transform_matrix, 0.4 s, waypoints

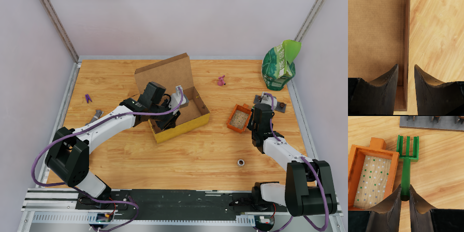R 331 -330 68, 78 -27 -56, -31 -95 1, 13. L 283 32 127, 24 -65 -72, -90 -42 7, 23. Camera -162 10 956, 50 2 -87, 1 -100 -1
right matrix: 0.536 -0.314 0.783 0.331 -0.167 -0.949 -0.266 -0.330 0.827 0.012 -0.562 0.068; gripper: 0.013
left matrix: 0.352 -0.903 0.245 0.283 -0.634 -0.423 -0.647 0.032 0.688 0.073 -0.722 0.127; gripper: 0.023

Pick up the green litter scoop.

right matrix: 0.516 -0.321 0.795 0.333 -0.164 -0.947 -0.276 -0.331 0.841 0.012 -0.541 0.074; gripper: 0.000
left matrix: 0.329 -0.909 0.258 0.287 -0.633 -0.414 -0.654 0.031 0.701 0.051 -0.712 0.131; gripper: 0.024
